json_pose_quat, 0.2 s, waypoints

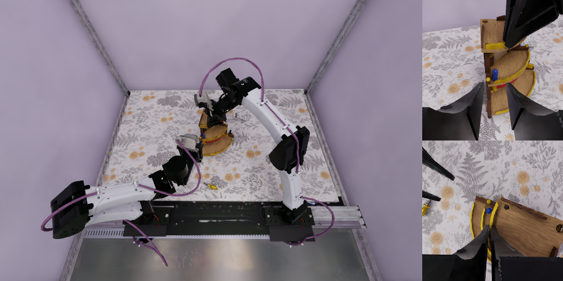R 338 37 223, -14 75 -65, 98 17 -1, 4. L 260 82 212, 96 -27 -3, -27 -96 1, 29. Camera -121 10 858, 51 2 -86, 1 -100 -2
{"right": {"position": [0.338, 0.037, 0.223], "rotation": [0.323, -0.585, -0.695, -0.265], "gripper": 0.004}, "left": {"position": [0.260, 0.082, 0.212], "rotation": [0.097, 0.712, -0.095, 0.689], "gripper": 0.029}}

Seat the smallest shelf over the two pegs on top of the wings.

{"right": {"position": [0.337, 0.036, 0.225], "rotation": [0.322, -0.583, -0.696, -0.268], "gripper": 0.000}, "left": {"position": [0.259, 0.081, 0.211], "rotation": [0.095, 0.713, -0.095, 0.688], "gripper": 0.030}}
